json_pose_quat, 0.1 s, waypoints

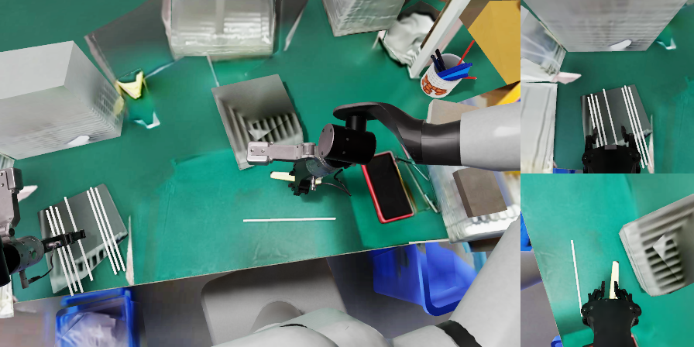R 338 -167 45, 14 28 -95, 90 -43 0, 22. L 390 369 52, 29 -2 -96, -11 -99 -1, 59. Camera 142 -52 860, 28 -5 -96, -34 -94 -5
{"right": {"position": [0.338, -0.167, 0.045], "rotation": [0.083, -0.834, -0.528, -0.135], "gripper": 0.022}, "left": {"position": [0.390, 0.369, 0.052], "rotation": [0.001, 0.988, -0.053, 0.148], "gripper": 0.059}}

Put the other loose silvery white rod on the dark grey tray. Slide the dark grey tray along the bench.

{"right": {"position": [0.324, -0.159, 0.044], "rotation": [0.091, -0.839, -0.516, -0.144], "gripper": 0.021}, "left": {"position": [0.389, 0.382, 0.053], "rotation": [0.004, 0.983, -0.123, 0.138], "gripper": 0.071}}
